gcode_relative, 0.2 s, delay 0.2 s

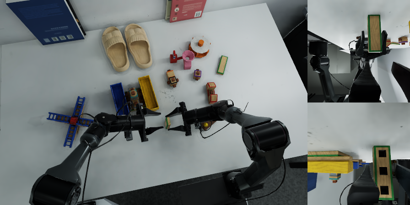R 280 -93 49, 3 86 -50, -100 4 2, 51. L 281 -41 129, -1 -88 -47, 100 -3 4, 47. Camera 118 13 930, 29 -6 -96, -19 -98 0

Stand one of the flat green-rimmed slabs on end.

T1 G91 G1 X0.2 Y0.9 Z0.4 A0.0 B0.6 C-0.2 S17.5
T2 G91 G1 X0.0 Y0.0 Z0.0 A0.0 B0.0 C0.0 S47.3
